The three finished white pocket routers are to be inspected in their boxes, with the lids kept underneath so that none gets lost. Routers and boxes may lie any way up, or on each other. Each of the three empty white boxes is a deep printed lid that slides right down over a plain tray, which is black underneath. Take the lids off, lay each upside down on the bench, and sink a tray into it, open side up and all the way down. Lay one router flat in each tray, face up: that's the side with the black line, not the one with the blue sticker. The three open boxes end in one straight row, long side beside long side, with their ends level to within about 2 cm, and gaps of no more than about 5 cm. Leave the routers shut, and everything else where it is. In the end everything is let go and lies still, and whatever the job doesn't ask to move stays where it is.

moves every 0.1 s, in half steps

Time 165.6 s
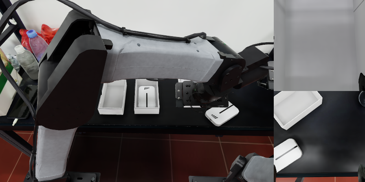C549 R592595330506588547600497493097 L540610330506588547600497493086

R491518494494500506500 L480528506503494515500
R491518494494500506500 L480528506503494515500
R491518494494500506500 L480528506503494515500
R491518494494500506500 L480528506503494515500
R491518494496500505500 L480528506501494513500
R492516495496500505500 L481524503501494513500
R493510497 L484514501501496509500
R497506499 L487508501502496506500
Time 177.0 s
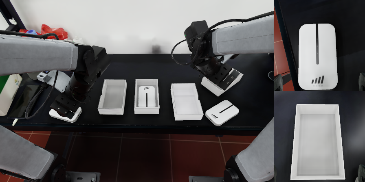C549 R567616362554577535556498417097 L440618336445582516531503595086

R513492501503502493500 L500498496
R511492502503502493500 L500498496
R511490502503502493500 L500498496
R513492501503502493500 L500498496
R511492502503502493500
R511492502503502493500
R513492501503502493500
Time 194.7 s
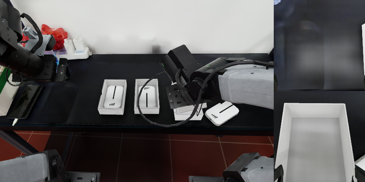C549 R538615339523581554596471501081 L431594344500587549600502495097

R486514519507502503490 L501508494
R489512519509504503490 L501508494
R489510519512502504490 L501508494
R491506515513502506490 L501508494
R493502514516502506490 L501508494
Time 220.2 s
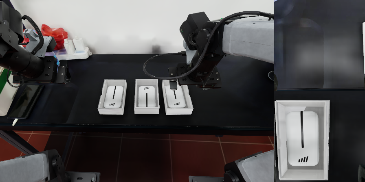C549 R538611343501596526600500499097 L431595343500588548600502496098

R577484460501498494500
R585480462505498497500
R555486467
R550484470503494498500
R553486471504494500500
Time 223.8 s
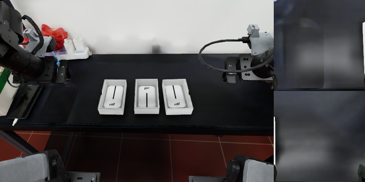C549 R572597338504589545600499494097 L431595343500588548600502496098

done
